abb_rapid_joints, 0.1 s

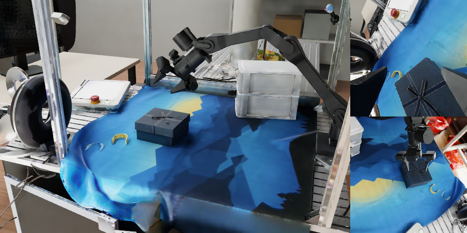R joints 0 133 117 -29 -4 51, 622 16 169, 71 8 -70, -51 -63 -58, 86. Camera 148 1174 600, 32 -86 -40, -94 -35 0
MoveAbsJ [0.3,132.8,116.8,-28.6,-4.1,50.7], vmax, fine, tool0;
g_MoveTo 85.5;

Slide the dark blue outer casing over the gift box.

MoveAbsJ [0.5,132.3,117.4,-29.3,-3.5,50.8], vmax, fine, tool0;
